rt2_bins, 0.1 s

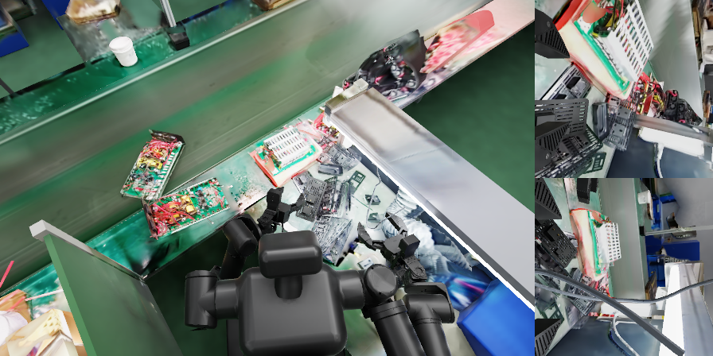R 265 -334 235, 93 27 -26, 27 -96 -4, 108. L 430 -78 146, 75 -46 -48, -48 -87 10, 76. Camera -132 48 1278, 49 -2 -87, -9 -100 -2

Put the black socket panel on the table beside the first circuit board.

0 128 128 128 128 128 128 0 126 124 127 129 128 126 80
